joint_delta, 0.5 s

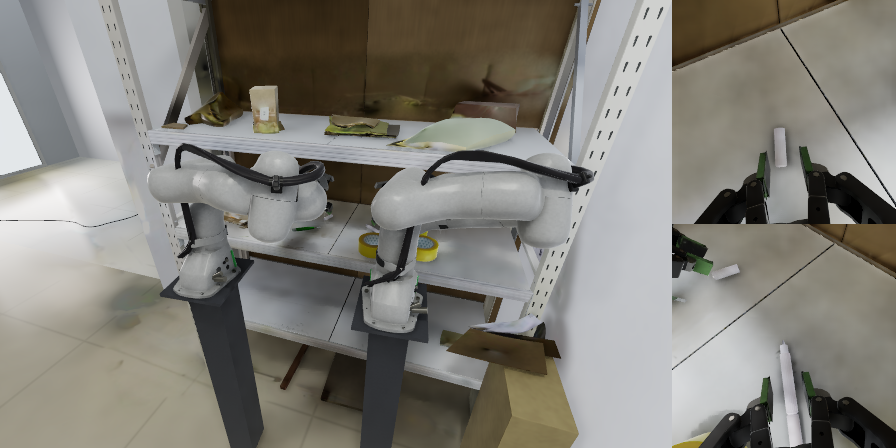R joints 76 -78 -120 -155 -117 156 7, 408 -212 56, 43 52 -74, 76 -65 -2, 35. L joints 54 -81 -111 -143 -140 137 64, 463 26 53, 61 -24 -75, -39 -92 -2, 36. Camera -785 -302 681, 86 19 -47, 22 -98 0

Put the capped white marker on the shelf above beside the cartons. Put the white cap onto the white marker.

R511487501500476482519501 L531513504508488490538501
